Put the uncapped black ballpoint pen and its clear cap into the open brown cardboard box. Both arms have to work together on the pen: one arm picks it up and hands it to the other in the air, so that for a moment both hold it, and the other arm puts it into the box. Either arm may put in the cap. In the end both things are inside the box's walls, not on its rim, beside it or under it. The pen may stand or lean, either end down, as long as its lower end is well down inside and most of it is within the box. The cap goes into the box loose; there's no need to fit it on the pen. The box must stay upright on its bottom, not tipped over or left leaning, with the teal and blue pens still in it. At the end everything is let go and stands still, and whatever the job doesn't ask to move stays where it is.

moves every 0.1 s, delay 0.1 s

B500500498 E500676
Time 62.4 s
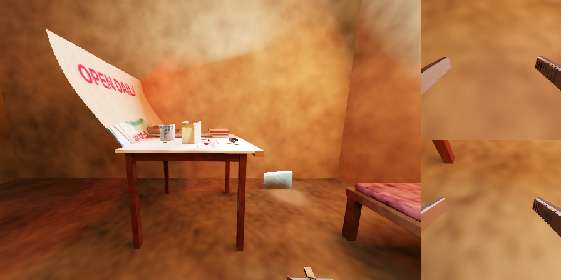C508 R601682389501565576600500499093e605643260 L407696374502567574600497500092e400645246 E500516

R499502499 L498498501 E500676
R499502499 L498498501 E500633
E500562
R500502500 E500514
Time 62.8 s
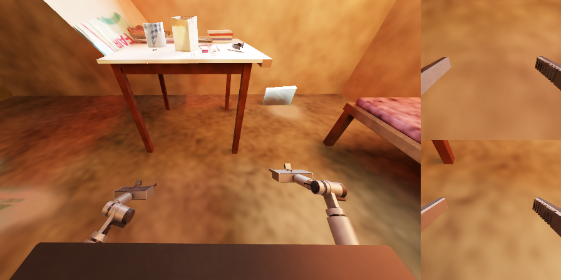C542 R601675382501565576600500499093e605636253 L407690368502567574600497500092e400639239 E500540

hold
hold
R500495499499501501460 L501494499500500500460
R499490499499502502460 L502489498499501500460
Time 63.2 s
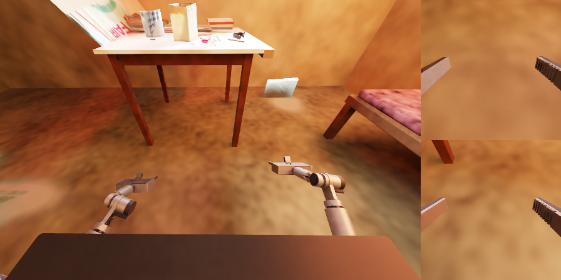C543 R601675382501566575600500499087e605636253 L407689367502567574600497500087e400638239 E500543

R500488500499502502460 L503487498499501500460
R500488500498502502471 L502487497499500500471
R500487500498502503484 L502487497499500501484
R499487500498502503494 L503487498499501501494
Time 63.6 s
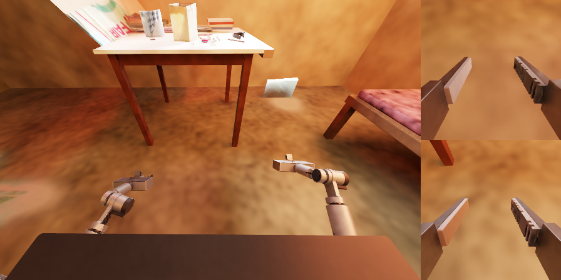C543 R602669381501568573600503495043e604635256 L408683366502569573600497499044e399638239 E500543

R499488500499502502500 L503486498
R500488500499502502500 L502487497
R500488500498503502500 L502488497499501500500
R500488500498503502500 L502487498
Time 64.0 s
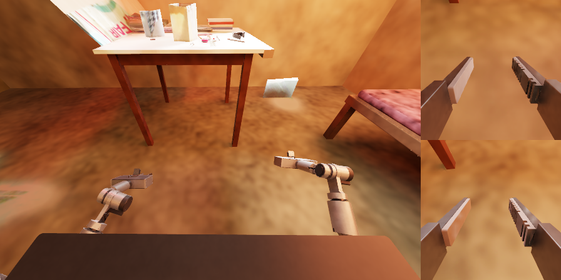C543 R601664381502570572599507491041e603634259 L409678365503570572600497498042e399638240 E500543

R499488500499502502500 L503486498
R500487500499502502500 L503487497499501500500
R500487500498502503500 L502487497
R500488500498502503500 L502487498499501500500
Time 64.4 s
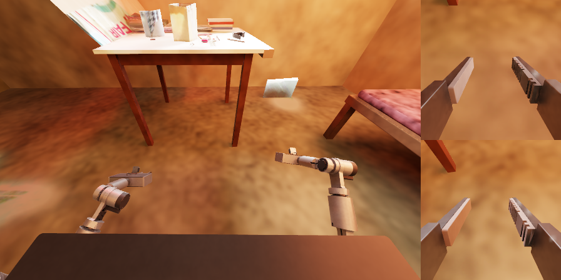C543 R601659381501571570599510488041e602633262 L410673364504570571600497497042e398638241 E500543

R499487500499502502500 L503487498
R499488500499502502500 L502487498499500501500
R500488500498503502500 L502487497
R500488500498503502500 L503487497499501500500
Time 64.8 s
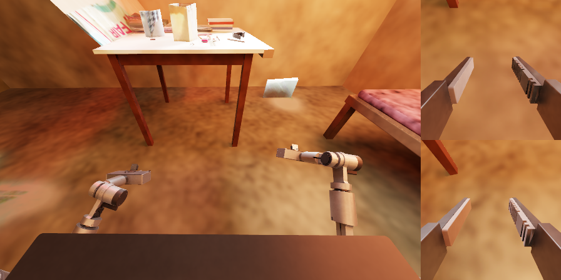C543 R601653380501573568598513484041e601632267 L411666362503571570600498497042e398638244 E500543

R499487501499502502500 L503487498
R500487500499502502500 L502486498499501500500
R500487500498503502500 L502486497
R500488500498503502500 L503486498
